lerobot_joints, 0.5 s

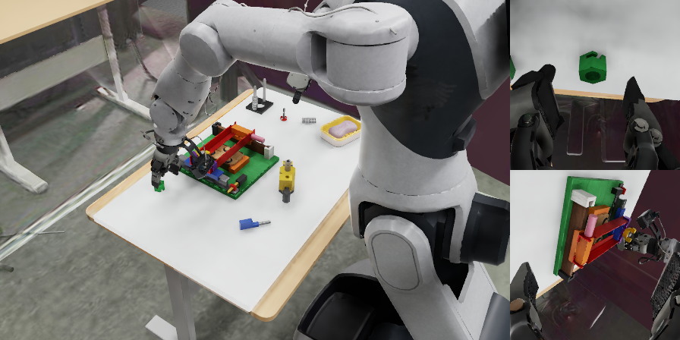R joints 7 -38 -51 -74 -128 42 -44, 367 -228 155, -9 80 -59, -26 55 79, 108. L joints -2 -93 75 -48 87 -19 18, 536 177 46, 25 5 -97, -22 98 0, 56. Camera -219 846 883, 43 -64 -64, -83 -56 0
{"right_j1.pos": 7.4, "right_j2.pos": -37.8, "right_j3.pos": -51.0, "right_j4.pos": -73.7, "right_j5.pos": -127.9, "right_j6.pos": 41.6, "right_j7.pos": -44.3, "right_grip.pos": 89, "left_j1.pos": -1.9, "left_j2.pos": -93.1, "left_j3.pos": 74.8, "left_j4.pos": -47.6, "left_j5.pos": 86.7, "left_j6.pos": -18.6, "left_j7.pos": 17.6, "left_grip.pos": 46}

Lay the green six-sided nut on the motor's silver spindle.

{"right_j1.pos": 7.4, "right_j2.pos": -37.8, "right_j3.pos": -51.0, "right_j4.pos": -73.7, "right_j5.pos": -127.9, "right_j6.pos": 41.6, "right_j7.pos": -44.3, "right_grip.pos": 90, "left_j1.pos": 4.5, "left_j2.pos": -94.3, "left_j3.pos": 76.0, "left_j4.pos": -37.0, "left_j5.pos": 87.7, "left_j6.pos": -18.0, "left_j7.pos": 21.7, "left_grip.pos": 45}
